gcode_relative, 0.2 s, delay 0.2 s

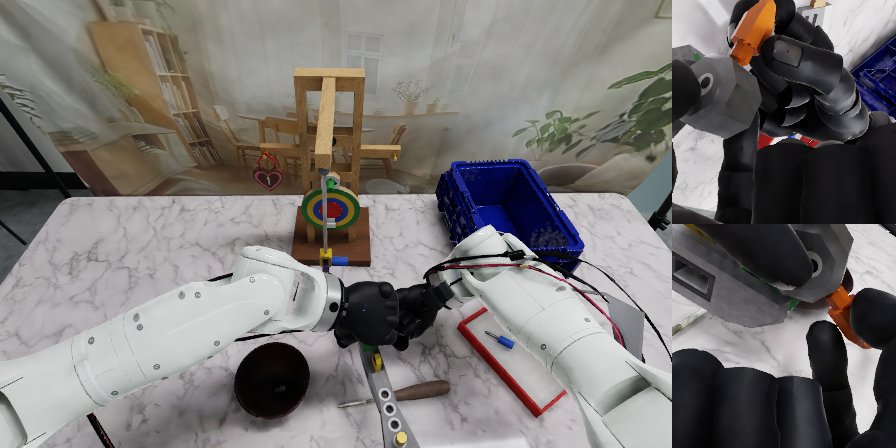R 411 -66 109, -11 97 21, 27 -17 95, 10, tips -9 -146 193, 1 -154 180, -30 -138 94, -13 -137 83, 2 -129 80. L 368 -71 132, 11 6 -99, 26 -97 -3, 25, tips -32 148 186, -21 173 181, -29 139 86, -18 136 76, 1 131 70. Camera 84 -15 708, 68 0 -73, 0 -100 0

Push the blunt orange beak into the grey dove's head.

T1 G91 G1 X-3.4 Y-0.2 Z1.6 A0.0 B0.0 C0.0 S0.0
T2 G91 G1 X-0.2 Y0.0 Z-0.2 A0.0 B0.0 C0.0 S0.0
